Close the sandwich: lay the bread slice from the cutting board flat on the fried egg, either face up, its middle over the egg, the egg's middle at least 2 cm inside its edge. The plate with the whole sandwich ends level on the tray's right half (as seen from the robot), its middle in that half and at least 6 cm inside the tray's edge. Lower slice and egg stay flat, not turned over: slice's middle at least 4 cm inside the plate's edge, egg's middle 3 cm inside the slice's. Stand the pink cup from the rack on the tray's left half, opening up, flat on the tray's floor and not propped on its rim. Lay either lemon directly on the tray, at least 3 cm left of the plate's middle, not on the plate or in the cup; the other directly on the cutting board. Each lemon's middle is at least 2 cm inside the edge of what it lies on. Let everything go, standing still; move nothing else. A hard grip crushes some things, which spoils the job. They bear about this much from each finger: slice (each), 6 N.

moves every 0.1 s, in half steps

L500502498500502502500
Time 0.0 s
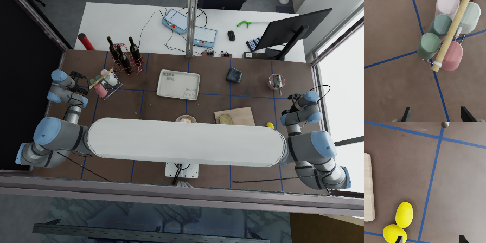C574 R709847360504599490599498515087 L307837405496599510594507466087

L498510496497508510500
L495522493494520521500
L494532487492532535500
L492540483487546548500
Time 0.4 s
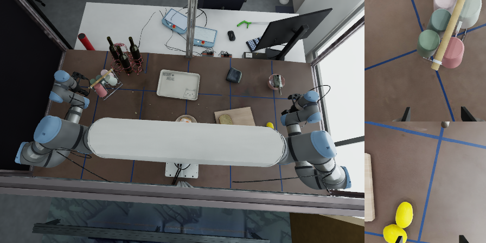C574 R709847360504599490599498515087 L306839404489599509591514460087

L490542481485558560500
L492540483482570570500
L494530487479582577500
L503518492475590583500
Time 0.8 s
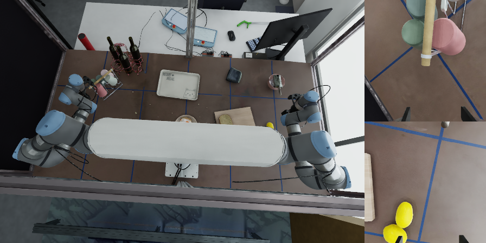C574 R709847360504599490599498515087 L305844402464593508570532436087

L514502500473596586500
L529488509474598588500
L544474515476600587500
L559464522477598583500
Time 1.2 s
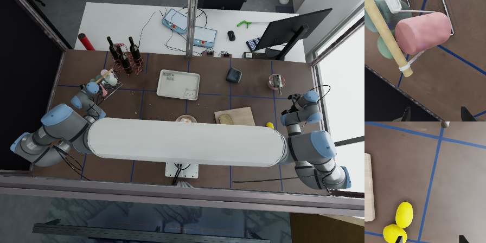C574 R709847360504599490599498515087 L307844402439577519524541412087

L571456526479592579500
L579454525482584570500
L579454525485572562500
L573460520488560550500
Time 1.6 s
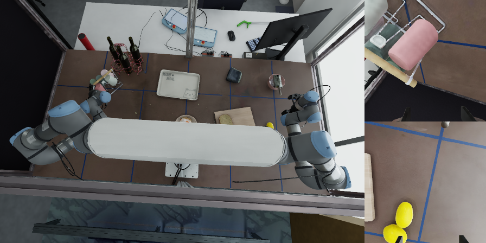C574 R709847360504599490599498515087 L316839405428558538480535408087

L558468516492544537500
L539480510495528525500
L523488505498516514500
L512494503499508508500
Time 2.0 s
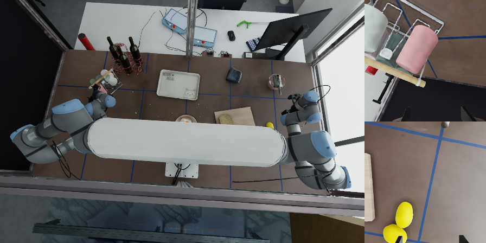C574 R709847360504599490599498515087 L321836407427550547463529412087

L506496501
hold
hold
L505508506499506506500
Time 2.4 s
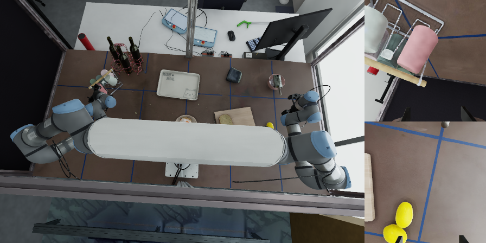C574 R709847360504599490599498515087 L322836407427549547462528412087

L510530519494520521500
L526562535491540543500
L548592547487558564500
L574612550487572578500
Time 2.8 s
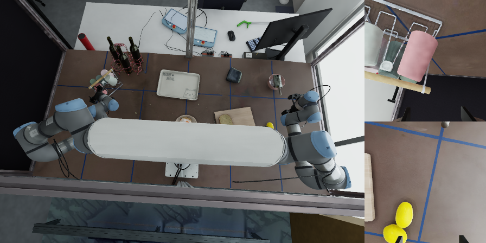C574 R709847360504599490599498515087 L324842410428540556446518418087

L589614540487576578500
L586598529489564566500
L566570515493546545500
L543544507497528527500
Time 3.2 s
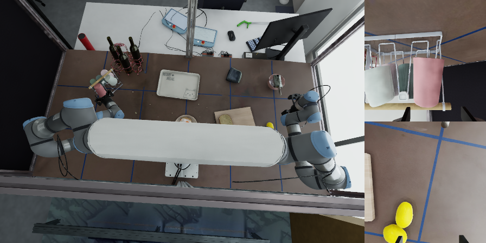C574 R709847360504599490599498515087 L333853414435525572425497434087

L523524503500514514500
L510512501499506506500
L504506502
L502504500
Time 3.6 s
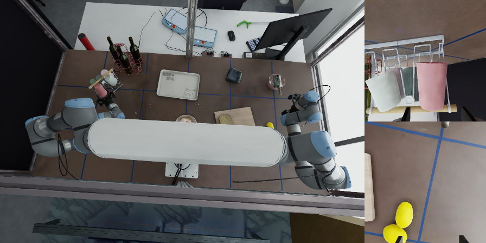C574 R709847360504599490599498515087 L335855414439521576421492439087

hold
hold
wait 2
L495508507500500500493
L489518511500500500493
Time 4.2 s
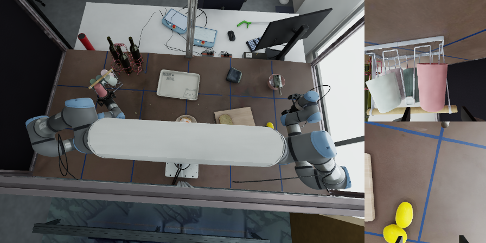C574 R709847360504599490599498515087 L336856415439522576421492439087

L484526518500500500493
L480532520
L478534523
L478534523
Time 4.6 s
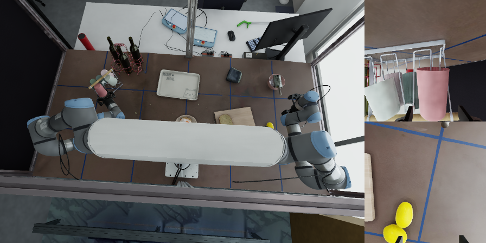C574 R709847360504599490599498515087 L334860417439522576421492439080

L480534522
L482532522
L484528520
L484524518
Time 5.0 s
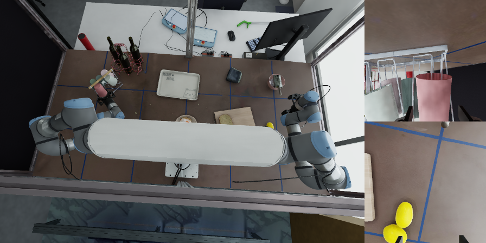C574 R709847360504599490599498515087 L332864419439522576421492439080

L486520516
L486518516
L485516514
L487514514500498498500
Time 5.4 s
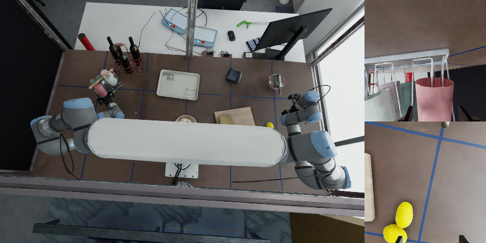C574 R709847360504599490599498515087 L330866421439522576421492439080

L487514514
L489510513
L489508511
L491506511
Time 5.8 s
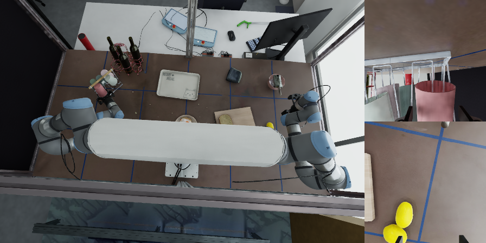C574 R709847360504599490599498515087 L329868422438522575422492438080

L491506511
L491504509
L491504509
L493502509
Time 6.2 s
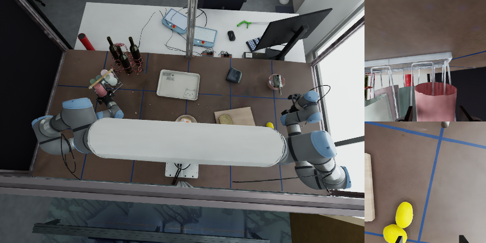C574 R709847360504599490599498515087 L328869423438522575422492438080

L493502507
L493502507
L493502507
L493502507
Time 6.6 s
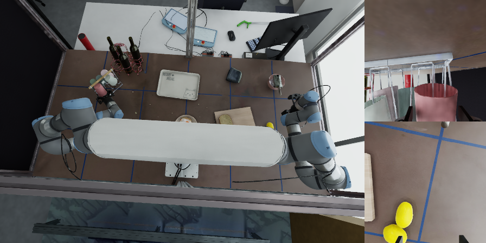C574 R709847360504599490599498515087 L327869424438522575422492438080

L495502507
L495502507
L495502507
L493500507
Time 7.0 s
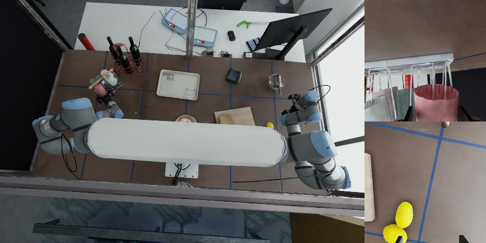C574 R709847360504599490599498515087 L327870425438522575422492438080

L493500507
L495500507
L496500504
L496500504
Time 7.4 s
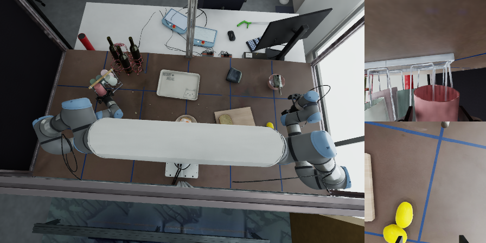C574 R709847360504599490599498515087 L326870425438522575422492438080

hold
hold
hold
hold
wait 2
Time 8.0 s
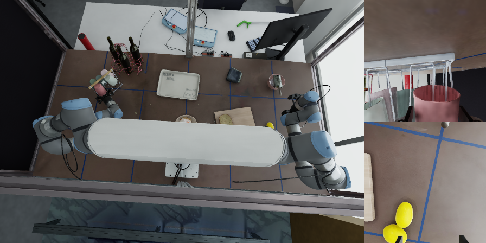C574 R709847360504599490599498515087 L326870426438522575422492438080

L500498500500500500460
L502498498500500500460
L502500498500500500460
L502500498
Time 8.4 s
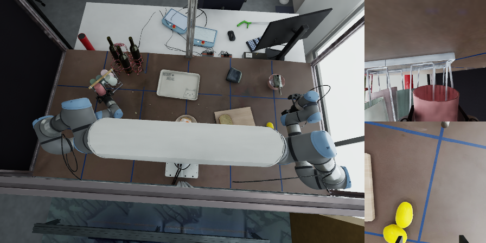C574 R709847360504599490599498515087 L326870426438522575422492438072

L500500498500500500460
L500500498500500500460
L500500498500500500460
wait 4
L500494498
L502488496500500502490
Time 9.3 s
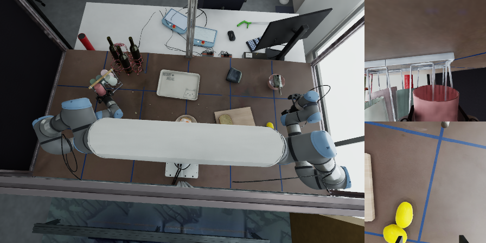C574 R709847360504599490599498515087 L326870425438522575422492438072

L505484489505502506490
L506482483507502511490
L508482481512502515490
L510482481516502516490
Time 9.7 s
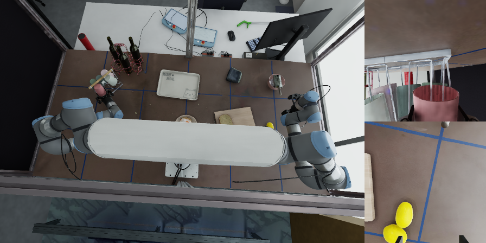C574 R709847360504599490599498515087 L327868424438518576422491438072

L508478485516502516490
L507474491516502514490
L506478495513502511490
L506484499509502507490
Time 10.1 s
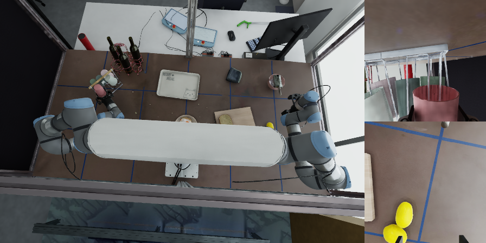C574 R709847360504599490599498515087 L327865422437509577422490438072

L504474500509502507490
L502462502509502507490
L504426504511502507490
L504394502511502505490
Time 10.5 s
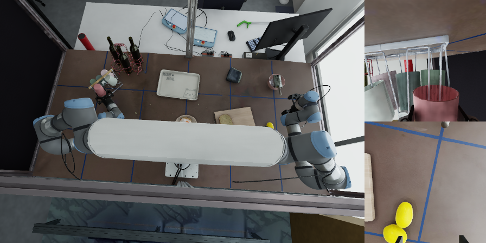C574 R709847360504599490599498515087 L328860422438504578422490439072

L508370499508500503490
L510358497506500501490
L515368490
L519382486
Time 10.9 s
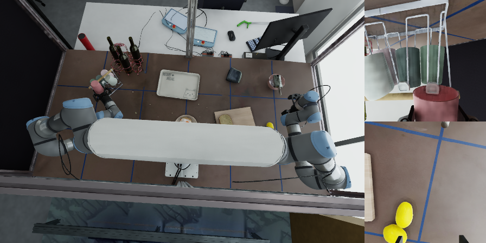C574 R709847360504599490599498515087 L329845422438502579422491439072

L515414486
L511444491
L505468493
L502484498
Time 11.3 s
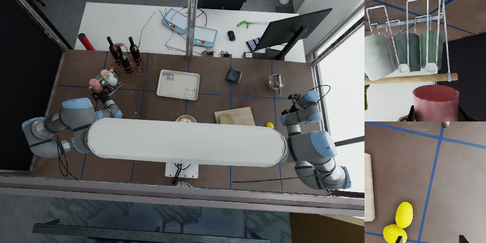C574 R709847360504599490599498515087 L331837420438501579422492439072

L500492500
L498494500
hold
hold
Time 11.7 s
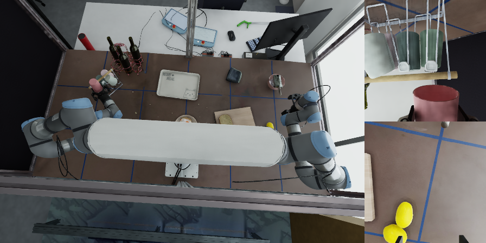C574 R709847360504599490599498515087 L331836420438501579422492438072

hold
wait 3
L502502502500500502490
L509498509499502510490
L520494520497504525490
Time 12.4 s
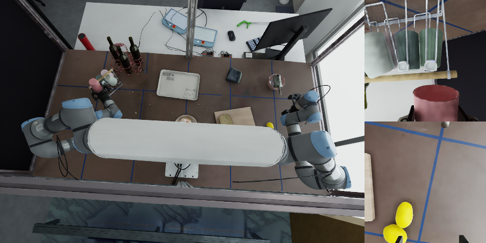C574 R709847360504599490599498515087 L331836421438500579422490439072

L536488534495506541490
L554484548490510557490
L573478562488510576490
L597476576486512592490
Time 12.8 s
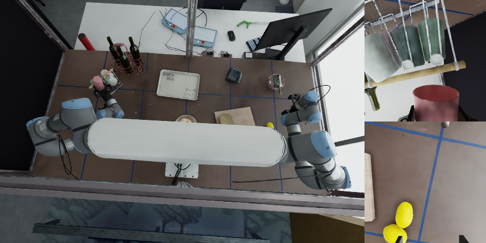C574 R709847360504599490599498515087 L336834426442490581424471442072

L622474585484512606490
L652476593484512621490
L680482600481512631490
L709490605482512641490
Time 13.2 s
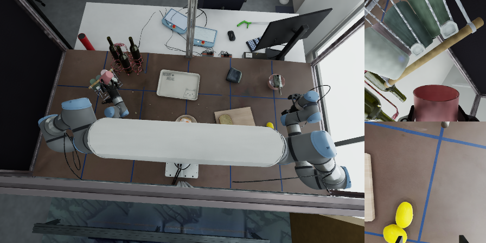C574 R709847360504599490599498515087 L353831436456471585444435449072

L736502608481510651490
L691506583485508616490
L706516581488506622490
L723528581488506626490
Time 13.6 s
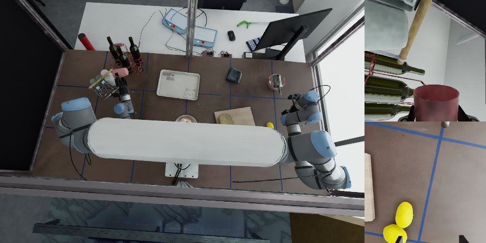C574 R709847360504599490599498515087 L378831448480459589486412456072

L751542586490508640490
L705538569493506614490
L719552568493508620490
L727564565496508621490
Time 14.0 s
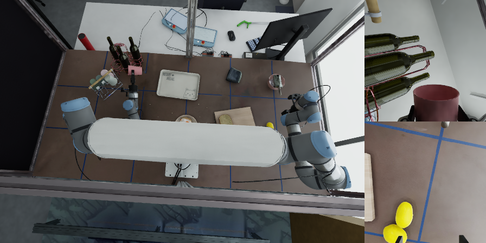C574 R709847360504599490599498515087 L405836457505458591531414459072

L745578565497512631490
L695566550498510605490
L696574546498512607490
L692580541500514607490
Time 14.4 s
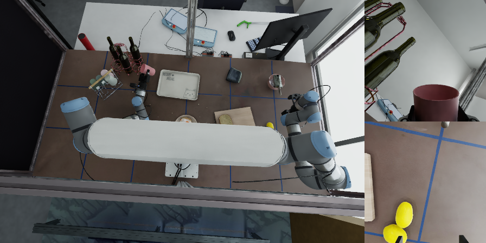C574 R709847360504599490599498515087 L431845464527467590566438457072

L697588536500518609490
L695592532500520609490
L680590524502522602490
L657584518502520592490
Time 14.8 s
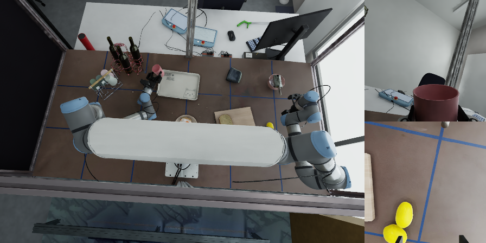C574 R709847360504599490599498515087 L454856467546484587583472452072

L630572511503520578490
L603558506501516562490
L573542504501512544490
L547526503501508528490
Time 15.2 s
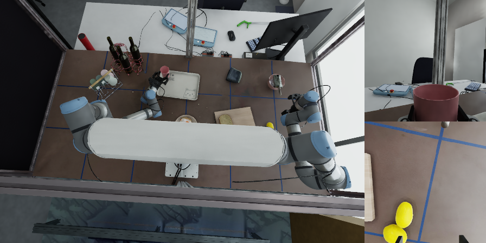C574 R709847360504599490599498515087 L467863468554497584584496445072

L526514501500504516490
L514506500501502508490
L506500501
L504498502
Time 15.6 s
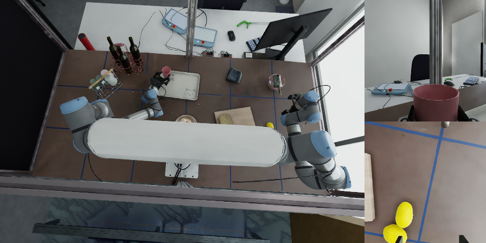C574 R709847360504599490599498515087 L469865468556500583583500444072

hold
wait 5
L500520500
L500554500
L500570500
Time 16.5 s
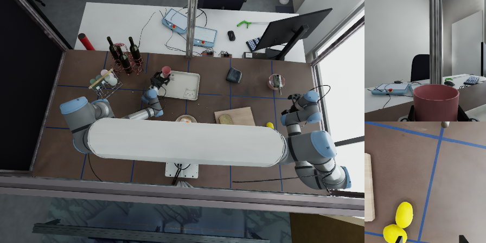C574 R709847360504599490599498515087 L469866469555500583583501445072

L502564498
L504548496
L504528496
L504516496
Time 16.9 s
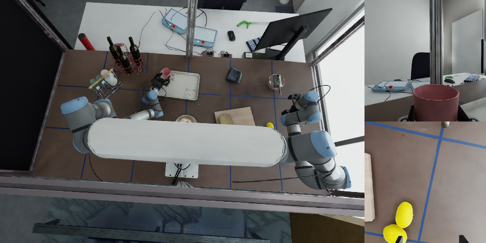C574 R709847360504599490599498515087 L469873469555500583583501445072

L504508496
L504506496
L504502496
hold
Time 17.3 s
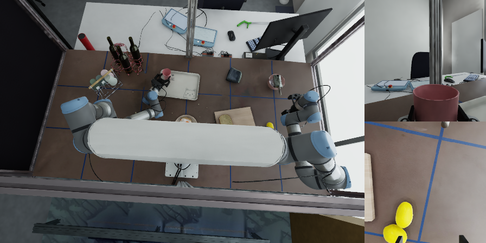C574 R709847360504599490599498515087 L470874469556500583583500444072

hold
hold
hold
hold
hold
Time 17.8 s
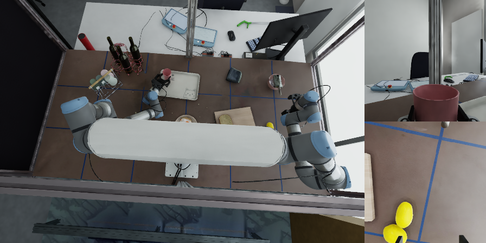C574 R709847360504599490599498515087 L470873468556500583583500444072

hold
L496500500
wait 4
L500500502500500500515
L500500502500500500515
L500500502500500500515
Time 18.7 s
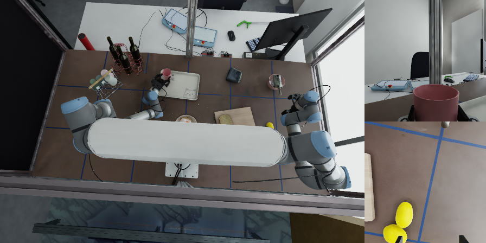C574 R709847360504599490599498515087 L470873468556500583583500444072

L500500502500500500515
L500500502500500500515
hold
hold
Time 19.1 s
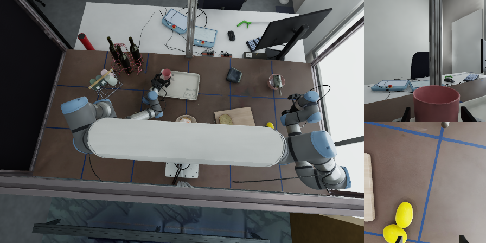C574 R709847360504599490599498515087 L470873469556500583583500444087

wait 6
L480472470
L459444442
L452434431
L453434427
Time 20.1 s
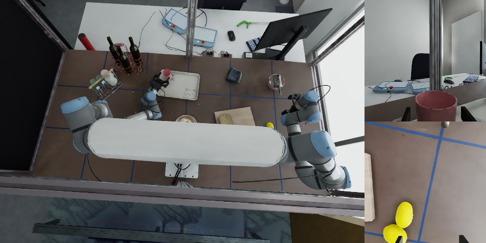C574 R709847360504599490599498515087 L466868464556500583583500444087

L462438428
L470440431
L482442432
L490442431
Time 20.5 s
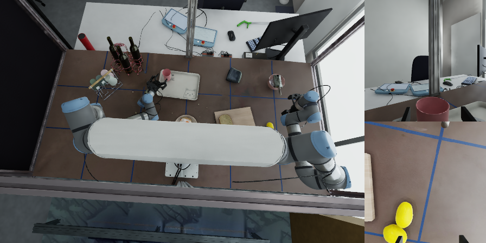C574 R709847360504599490599498515087 L462861456556500583583500444087

L502426409
L511410388
L513426406
L510446430
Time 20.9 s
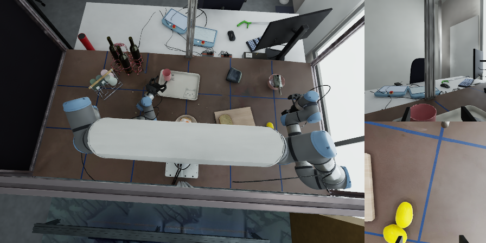C574 R709847360504599490599498515087 L463851445556500583583500444087

L505468457
L503486477
L501494488
L501500494
